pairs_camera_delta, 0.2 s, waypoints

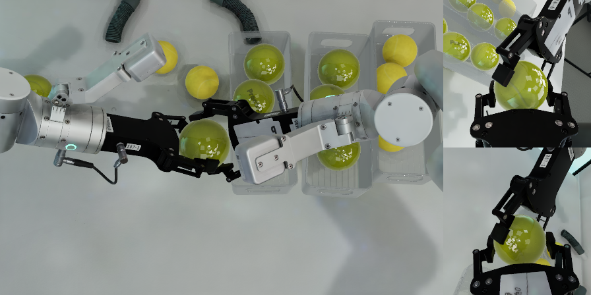R -14 -7 726, -85 14 50, -29 -93 -24, 68. L -29 -1 730, 86 14 49, 29 65 -70, 62. Camera 867, -1 -28 -96

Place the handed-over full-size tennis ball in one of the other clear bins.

R: position x=-4 y=+1 z=+4 rotation rx=-0.2 ry=+0.4 rz=+0.1 grip=-1 | L: position x=+0 y=+0 z=+0 rotation rx=+0.0 ry=+0.0 rz=+0.0 grip=-13
